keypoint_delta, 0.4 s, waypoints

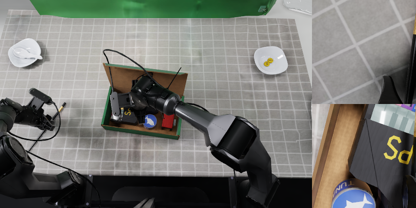R -85 776 271, -21 97 14, -17 -17 97, 6. L -421 838 237, 7 99 15, 87 1 -50, 27. Camera 856, -2 94 34, 100 2 0

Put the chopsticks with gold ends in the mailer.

R500508501500500504502502492 L504510500501499500510500497
